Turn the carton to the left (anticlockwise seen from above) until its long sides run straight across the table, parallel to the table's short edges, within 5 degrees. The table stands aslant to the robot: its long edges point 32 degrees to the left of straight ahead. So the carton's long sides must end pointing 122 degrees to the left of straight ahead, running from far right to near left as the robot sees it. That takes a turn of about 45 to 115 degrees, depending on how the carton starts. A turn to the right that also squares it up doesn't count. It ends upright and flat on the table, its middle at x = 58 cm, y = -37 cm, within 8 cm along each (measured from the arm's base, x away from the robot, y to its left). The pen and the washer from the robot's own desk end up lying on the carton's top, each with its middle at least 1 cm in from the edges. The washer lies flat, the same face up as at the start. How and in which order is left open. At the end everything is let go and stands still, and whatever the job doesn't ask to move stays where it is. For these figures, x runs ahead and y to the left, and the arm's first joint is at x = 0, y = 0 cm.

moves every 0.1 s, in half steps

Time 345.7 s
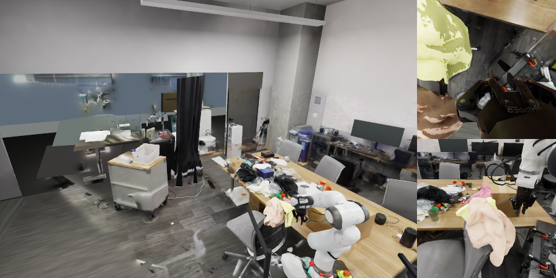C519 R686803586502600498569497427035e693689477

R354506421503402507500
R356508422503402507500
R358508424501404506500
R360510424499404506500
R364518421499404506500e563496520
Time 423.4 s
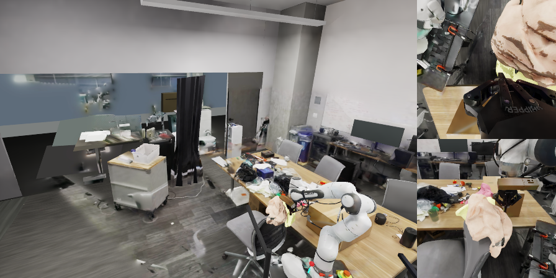C519 R678797605500600499456501590000e727690503

R498504502
R496502499
hold
hold
hold
R498510500
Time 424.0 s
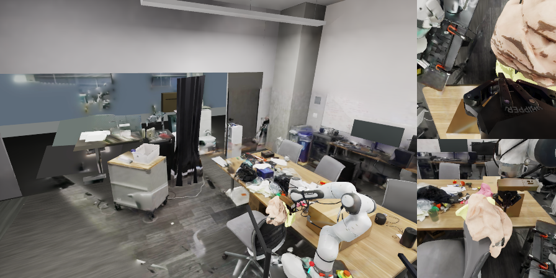C519 R678797605501600500456500590000e727690504

R498516500
R498516498
R500520498
R502522500
R502518500
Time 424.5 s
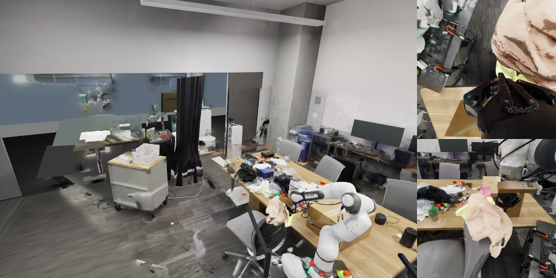C519 R677799605499600500456500590000e727690505

R502522502
R502524502
R496524499
R491522496
R485516495
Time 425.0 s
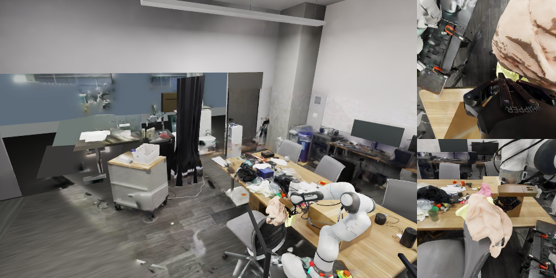C519 R677802605499600500456499590000e727690505

R481510494
R481506492
R481504492
R480504490
R478504490
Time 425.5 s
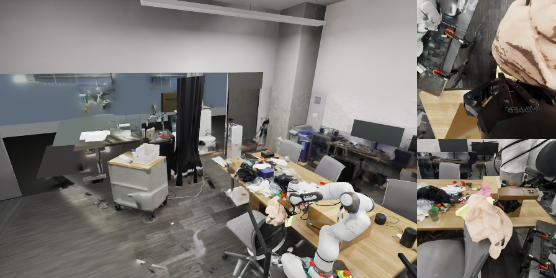C519 R673803603499600500456500590000e726690506

R478504490
R478504490
R481502490
R481502490
R480502490
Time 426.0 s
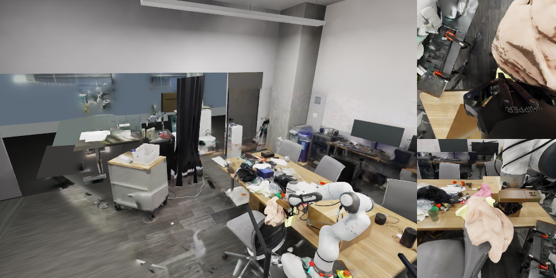C519 R670803602500600500456500590000e726690506

R481502490
R485502493
R491502494
R493502497
R493502497
R493502497
R493502497
R493502497
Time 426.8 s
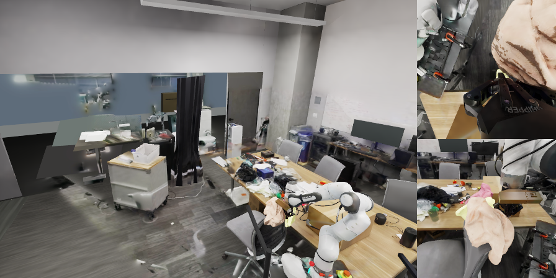C519 R669803601500600501456500590000e726690506

R494502497
R496504497
hold
hold
hold
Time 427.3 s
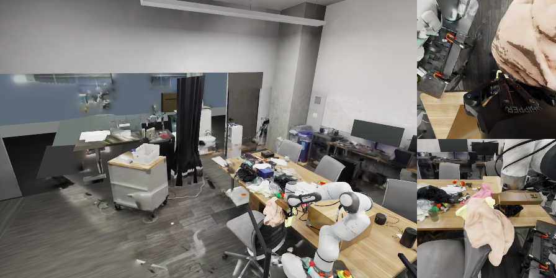C519 R668804601501600500456500590000e725689507

hold
hold
hold
hold
R518488503
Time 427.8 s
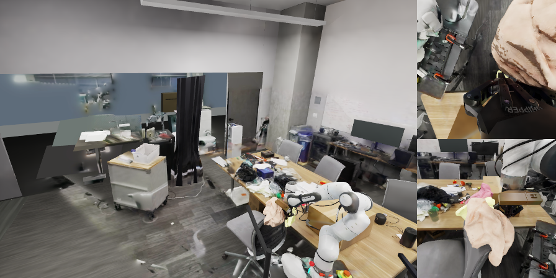C519 R668804601500600500456500590000e725690506

R531476506
R543442498
R551408489
R557380478
R562368471
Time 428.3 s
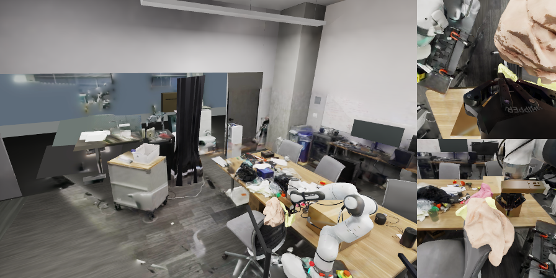C519 R674794600500600500458500591000e730692500

R576374464500496500540
R589384458500496500540
R600398456500496498540e580564422
R609408454500496498540e573566424
R611412452503496496540
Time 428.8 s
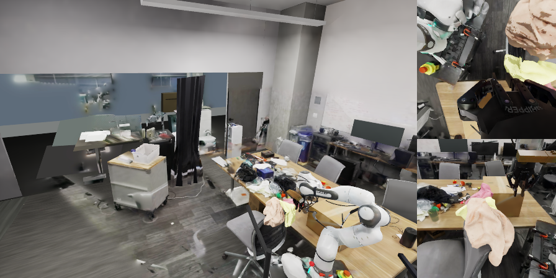C519 R686776594499600499458500591029e740699487

R613414452503496496540
R586438465503496496540
R559462479501496496540
R539484489499498494534
R529494495498498491525
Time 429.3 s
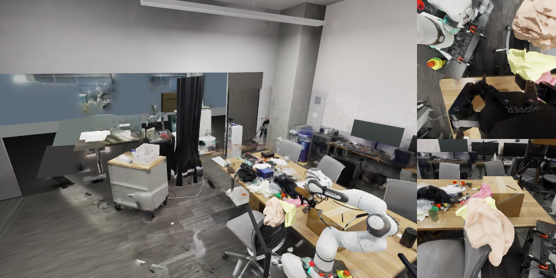C519 R697766588496600501457498590075e746706478

R527498499498498491517
R527498499498498491508
R527498499498498491500
R527498499498498491500
R527498499498498491500
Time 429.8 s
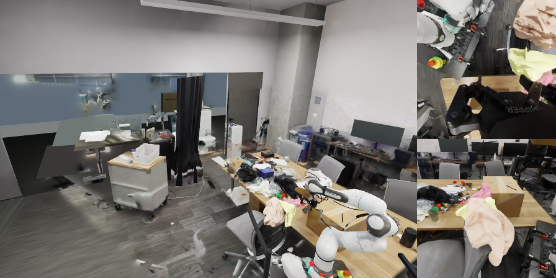C519 R698766588497600501457498590088e746706477

R520496500497498493500
R514496503
R506496503
R504498503
R502498502
R501498504
R501498504
R501498504
R501498504
R501498504
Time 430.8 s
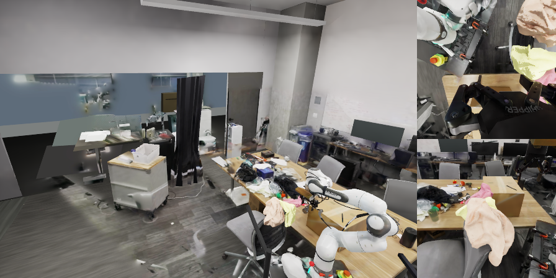C519 R700766588500600500457500590088e746706478

R501498504
hold
hold
hold
hold
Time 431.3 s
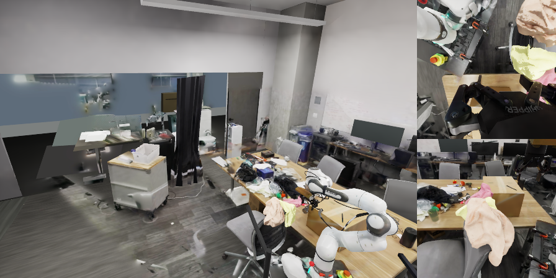C519 R700765588500600499456501590088e746706479

hold
hold
hold
hold
hold
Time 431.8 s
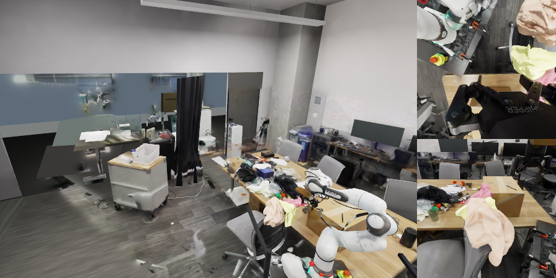C519 R700765588500600499456501590088e746706479

hold
hold
hold
hold
hold
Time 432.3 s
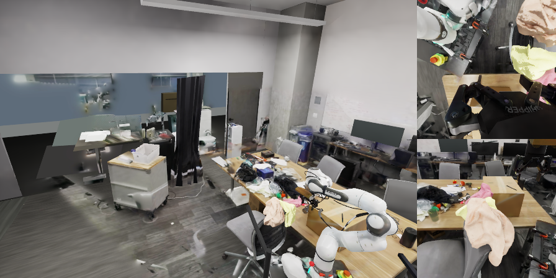C519 R700765588500600499456501590088e746706479

done
